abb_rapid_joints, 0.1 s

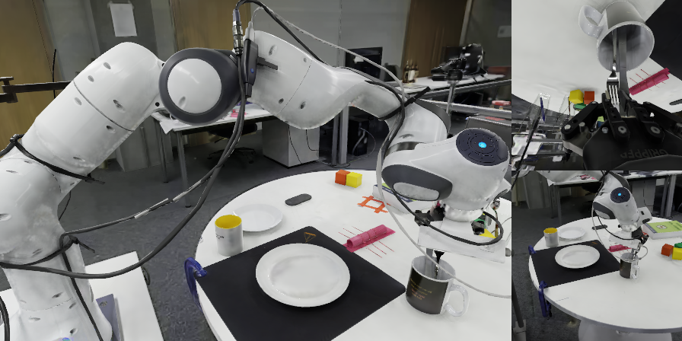R joints -13 51 -12 -75 56 132 -92, 787 -215 150, 46 35 -82, -59 80 0, 23. Camera 126 -581 577, 42 83 -37, 89 -46 -4
MoveAbsJ [-13.0,50.5,-12.2,-74.8,55.9,131.8,-92.4], vmax, fine, tool0;
g_MoveTo 22.6;

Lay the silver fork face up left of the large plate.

MoveAbsJ [-13.0,50.3,-12.2,-74.8,55.8,131.7,-92.4], vmax, fine, tool0;
g_MoveTo 0.0;
